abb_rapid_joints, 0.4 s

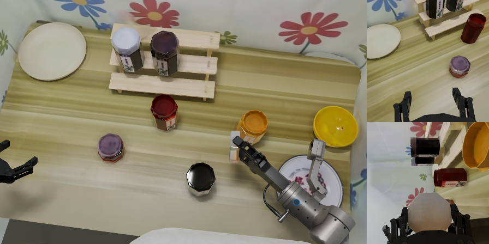R joints -30 9 1 -111 81 48 12, 337 -57 171, 62 77 -12, -1 -14 -99, 71. L joints 46 18 -59 -119 -14 28 -68, 255 432 191, 75 -31 -59, -38 -93 1, 72. Camera 125 44 892, 34 4 -94, 12 -99 0
T_ROB_R: MoveAbsJ [-30.3,8.6,1.3,-111.4,81.3,48.4,11.9], vmax, fine, tool0;
T_ROB_R: g_MoveTo 71.0;
T_ROB_L: MoveAbsJ [45.6,18.1,-58.8,-119.5,-13.8,28.0,-67.8], vmax, fine, tool0;
T_ROB_L: g_MoveTo 72.4;

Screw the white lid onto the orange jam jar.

T_ROB_R: MoveAbsJ [-28.2,6.3,0.4,-108.9,85.3,48.2,14.2], vmax, fine, tool0;
T_ROB_R: g_MoveTo 57.7;
